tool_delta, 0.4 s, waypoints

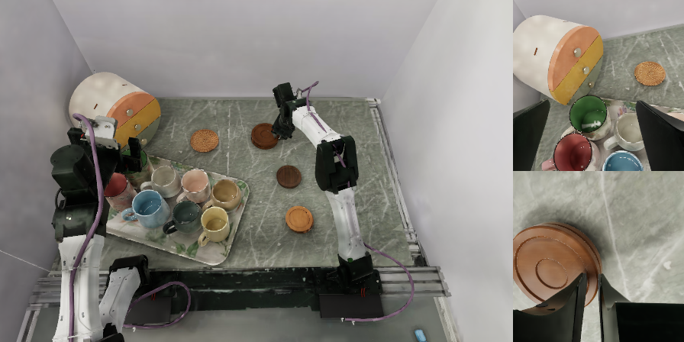R 120 916 712, 2 89 46, 88 21 -43, 12. L -323 626 454, 4 15 99, 98 16 -6, 92. Camera 958, 3 86 51, 100 -4 0

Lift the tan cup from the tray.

R512494473499500499515 L500500500500500500500
